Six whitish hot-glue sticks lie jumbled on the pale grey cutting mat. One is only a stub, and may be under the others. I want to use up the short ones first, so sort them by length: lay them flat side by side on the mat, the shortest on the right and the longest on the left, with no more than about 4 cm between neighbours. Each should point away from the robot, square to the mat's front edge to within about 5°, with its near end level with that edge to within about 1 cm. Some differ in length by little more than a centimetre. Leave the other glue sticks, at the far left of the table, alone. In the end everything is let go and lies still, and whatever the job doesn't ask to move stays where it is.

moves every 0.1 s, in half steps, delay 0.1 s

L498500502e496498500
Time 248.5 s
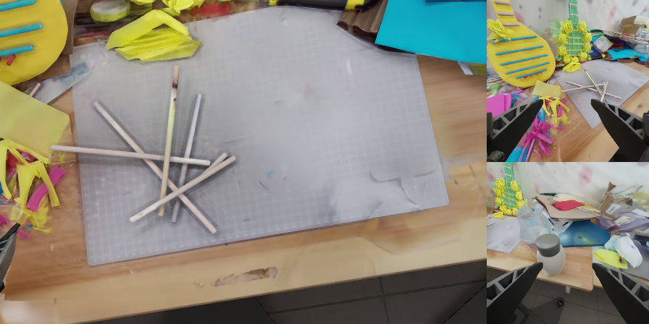C575 R603678276472557577594499535083e571659170 L404682280535558574591496460082e428657171

L496500504500504506500e488496501
L491500509499508514500e476492503
L487500515499512520500e462486504
L483498519500518526500e451480507
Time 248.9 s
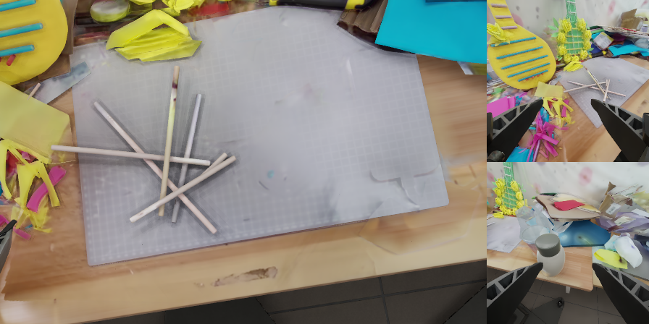C575 R603678276472557577594499535083e571659170 L402681282534560572590503456082e424656171

L480496525500522530500e441474510
L482496531500524534500e433468516
L484494537500530538500e429460522
L489492541501534542500e422454529
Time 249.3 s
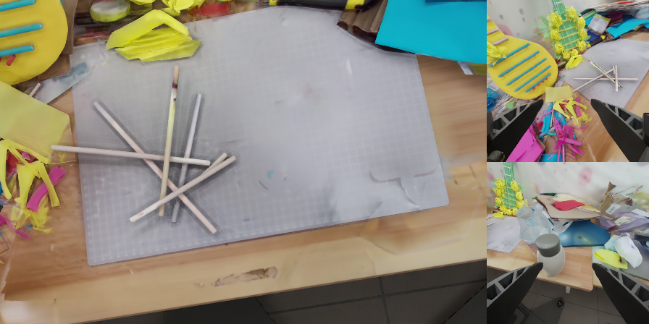C575 R603678276472557577594499535083e571659170 L399680289530567567577524441082e411650174

L493490548501538544500e422446535
L505490552501542544500e421440545
L513490557503546544500e424436556
L525494556501552544500e430430564
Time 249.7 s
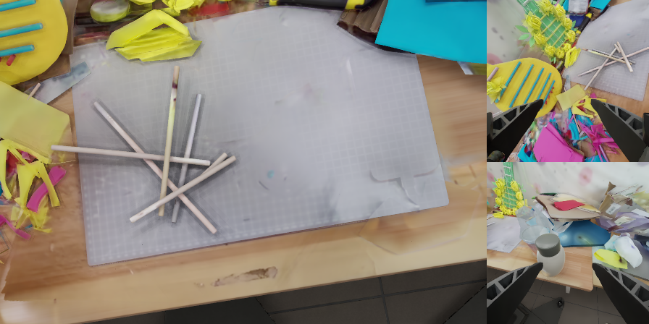C575 R603678276472557577594499535083e571659170 L398677300525575561545547424082e395638183

L535496554501556544500e435426574
L547500553501560542500e445422581
L559508548500562540500e456422590
L570516540500564538500e468422596
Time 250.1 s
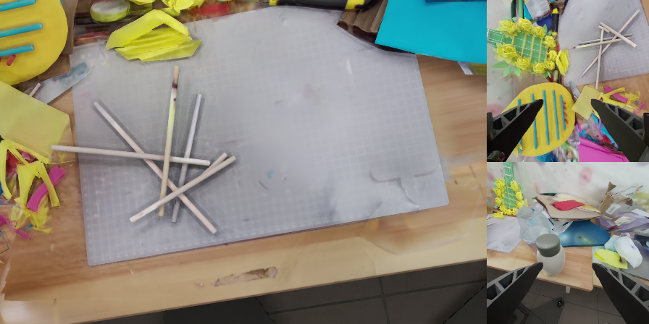C575 R603678276472557577594499535083e571659170 L407675312524582552492555417082e382622200

L578524529496568536500e480424601
L583532517494568534500e494428606
L582536507492568530500e506432607
L585542493488568527500e518438607
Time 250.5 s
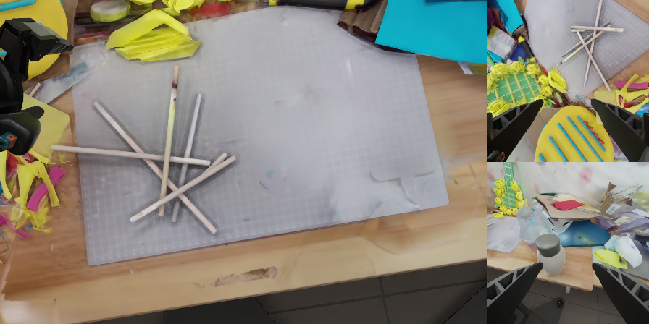C575 R603678276472557577594499535083e571659170 L427681318525591535433542438082e380605224

L577542485488566527500e530442604
L574544474486566525500e540450601
L564550462483562523500e546458595
L555550457483558521500e553466587
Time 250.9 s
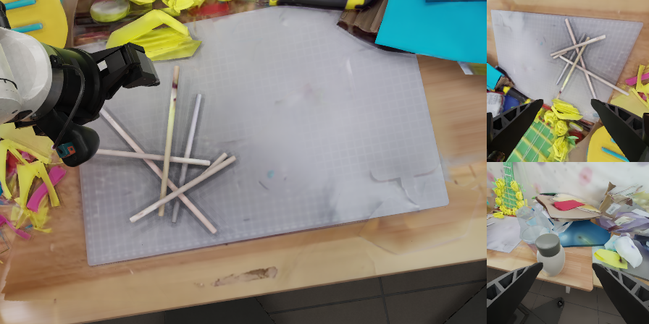C575 R603678276472557577594499535083e571659170 L441689314520597517407524471082e386594244

L547546453483554519500e557472580
L539542450481550519500e560478572
L529538454483546519500e558484564
L521534457483540515500e555488553
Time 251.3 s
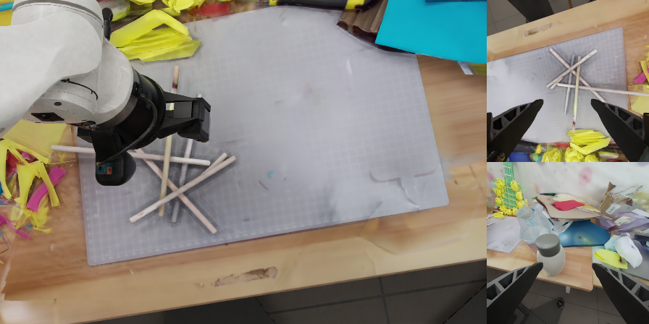C575 R603678276472557577594499535083e571659170 L451698304509600498401509508082e397588260

L515528459485534513500e551492545
L508522468487528513500e544494535
L508516472489522509500e536498528
L503512482494516508500e525498518
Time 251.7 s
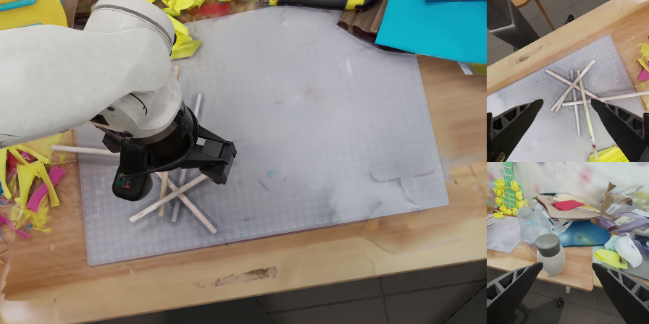C575 R603678276472557577594499535083e571659170 L454703296497599487405502532082e407587269

L501508488496510504500e515500511
L498504494e506500504
hold
hold
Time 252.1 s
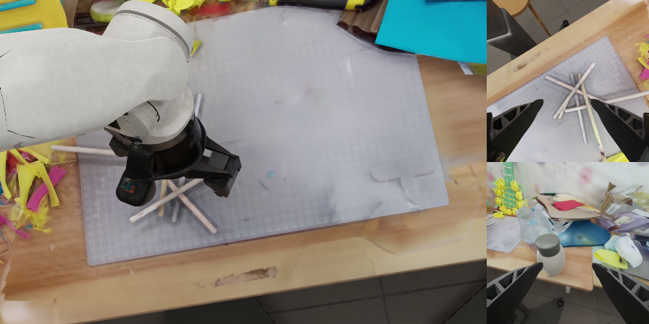C575 R603678276472557577594499535083e571659170 L455704294494599485407500537082e410587271

hold
hold
L500500500496544494460
L500500500493590486460
L500510498496566494460
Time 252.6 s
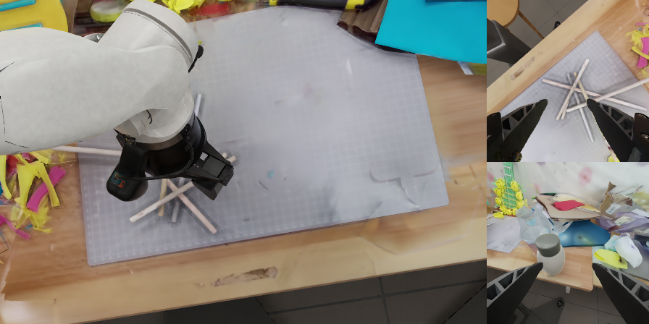C575 R603678276472557577594499535083e571659170 L455704294494599485418504557059e410587271

L494520496502540502467e527492516
L498524494502524504480e543474523
L492522500504522506493
L494522500504516504500
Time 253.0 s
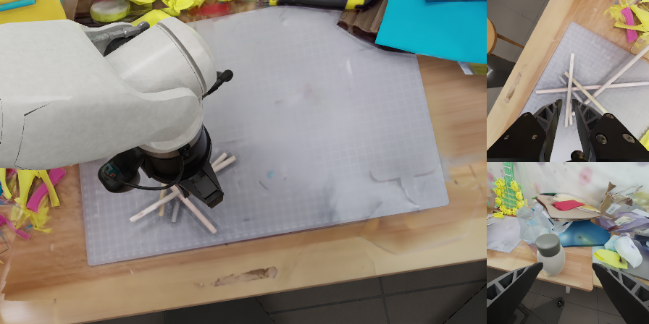C575 R603678276472557577594499535083e571659170 L454708294489599488439502579017e413588273

L496524494502512502500e537486516
L498514494500508502500e543474517
L494508500
L498514500
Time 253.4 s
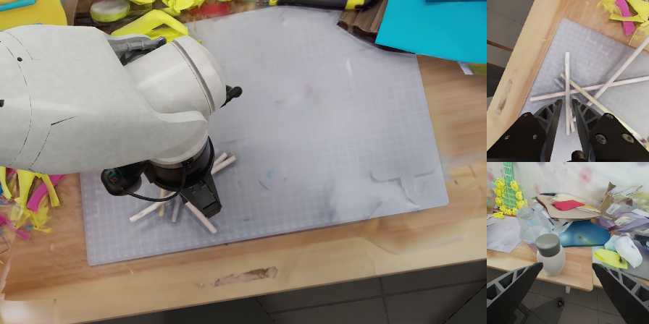C575 R603678276472557577594499535083e571659170 L453712294486599491445500584017e419586276

L498512500e527488510
L498510500e535482510
L496506504
L498504502500498500483
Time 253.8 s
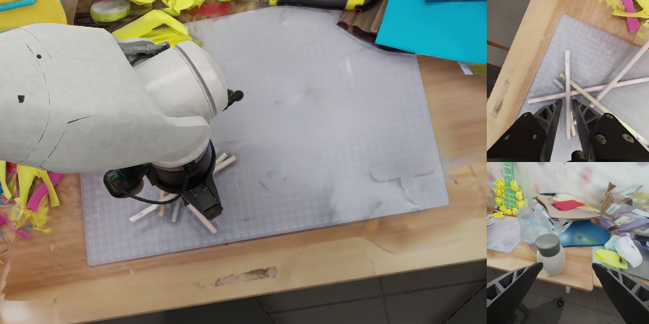C575 R603678276472557577594499535083e571659170 L453714293486599490446500584017e423584277

L500502502500498500483
L500502500500500500495
L500502500500500500495
L500502500500500500495
L500492500
L500484500
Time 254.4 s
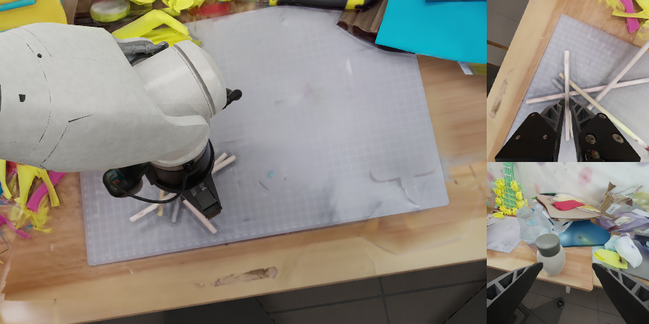C575 R603678276472557577594499535083e571659170 L453714294486599490445500584006e423584277

L502476500507500490495e495466486
L502474500511500483495e476464474
L496474498511500483495
L500474498511500483495
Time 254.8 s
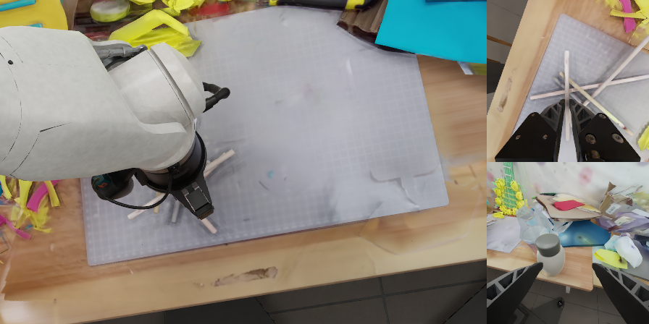C575 R603678276472557577594499535083e571659170 L453710294494600496445500584006e420579274

L502484498507452490495
L502494498502404496495
L502498498500394500495
L502500496500394500495
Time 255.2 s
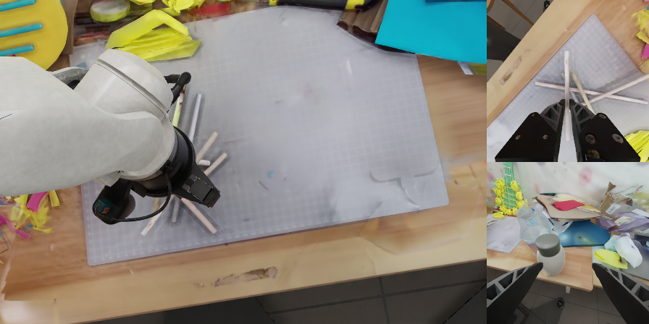C575 R603678276472557577594499535083e571659170 L453707294500600500408500540006e411579269

L502500498500442500495
L502500496500490500495
hold
hold
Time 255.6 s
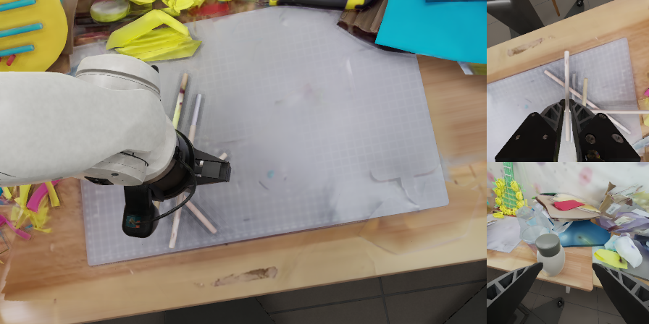C575 R603678276472557577594499535083e571659170 L453707294500600500401500516006e410580268

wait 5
L502500504e504498502
L511500513500496502495e521496513
L526502526500490502495e544494527
L544502535500486504495e564494534
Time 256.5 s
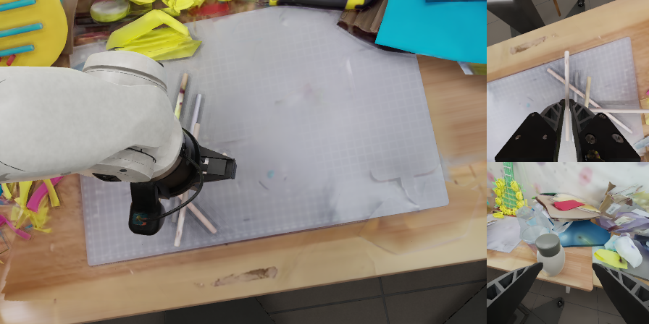C575 R603678276472557577594499535083e571659170 L455707295499600500401499514006e414580270

L560504540502484504495e580496539
L578506543502482502495e594498538
L592508536502482500495e602502532
L606508531504484500495e605506526
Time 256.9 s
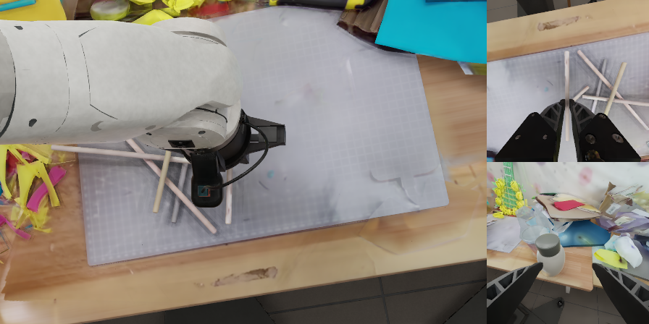C575 R603678276472557577594499535083e571659170 L470708302497600499400497500006e431579278

L611510517502484498495e601512518
L610510507502484496495e594514510
L596510498500488496495e578514505
L577508493500492496495e560512500
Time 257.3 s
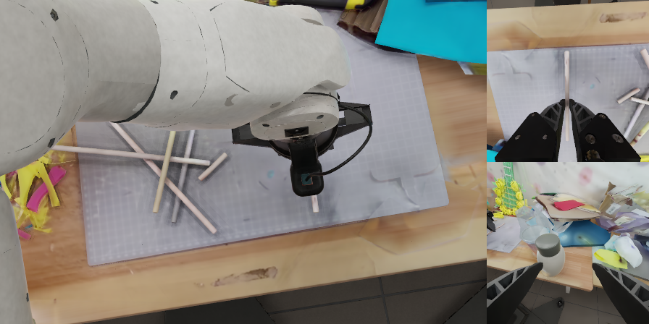C575 R603678276472557577594499535083e571659170 L495711303500600500401500487006e452581281

L546504497e536508498
L518502501e514504499
L504500504
hold
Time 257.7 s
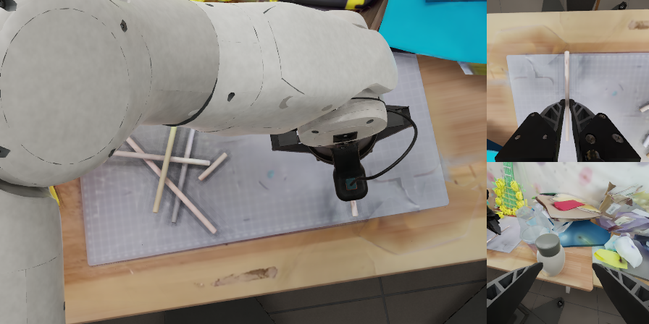C575 R603678276472557577594499535083e571659170 L501711303500600500401500486006e458583281

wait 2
L500510500
L500518500
L500520500
L500516502
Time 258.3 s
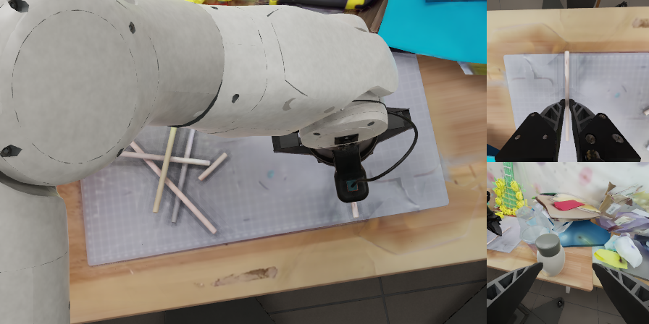C575 R603678276472557577594499535083e571659170 L501714303500600500401500486006e458584282

L500516502500498500495
L500512504
L500508502e518498497
L500506502e522496495
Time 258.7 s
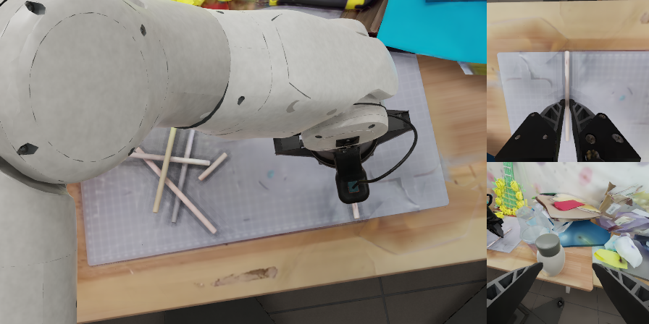C575 R603678276472557577594499535083e571659170 L501717302501600499401501484006e460586282

L498502504500502500515
L498500506500500500515
L496500504500500502511
hold
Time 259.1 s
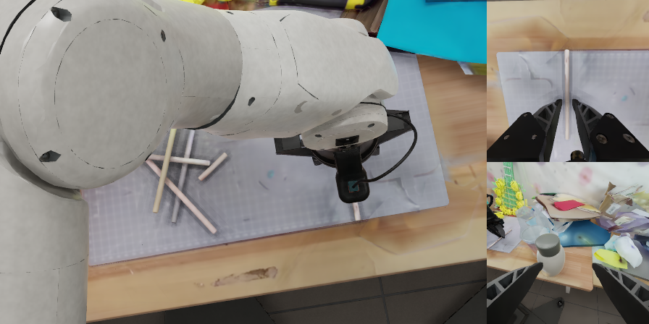C575 R603678276472557577594499535083e571659170 L501716303500600499401500485019e462586282

hold
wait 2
L500492500
L500484500
L502474502502514500500
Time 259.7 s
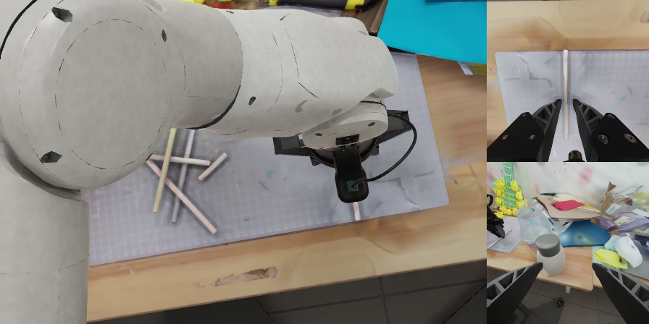C575 R603678276472557577594499535083e571659170 L501716303500600499401500485019e462585281

L502468500502530498500
L502478500502522498500
L500492500500524500500
L500498500500538500500
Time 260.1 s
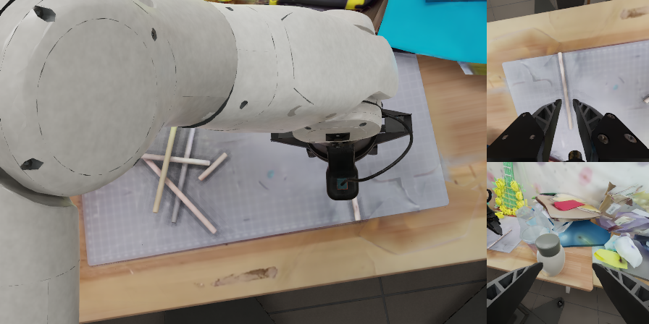C575 R603678276472557577594499535083e571659170 L501712303500600500400500502019e462581280

L500496504502524500500
L500496502
hold
hold
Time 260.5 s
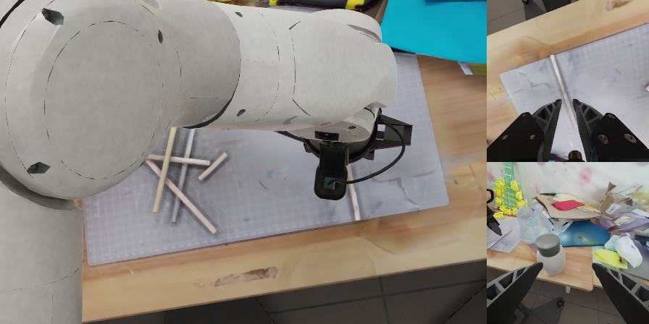C575 R603678276472557577594499535083e571659170 L501711303500600500401500515019e461580280

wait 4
L479498513e488498501
L423492541498502500500e456490503
L350486559496502502500e420482501
L301480550492500504500e396476496
L289482511484496505500e393480487
